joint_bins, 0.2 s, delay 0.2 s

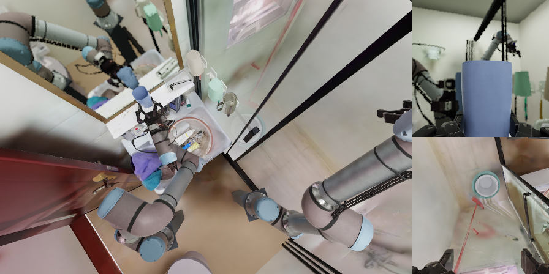R joints -140 -101 -21 -131 111 -47, 262 -674 842, 46 1 -89, -2 100 1, 87. L joints 46 -63 107 -236 -42 190, 682 106 530, 99 8 13, 8 -100 -1, 59. Camera 228 -50 1459, 20 -7 -98, -31 -95 0

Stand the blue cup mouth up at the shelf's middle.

128 128 128 128 128 128 255 128 130 128 126 128 128 56
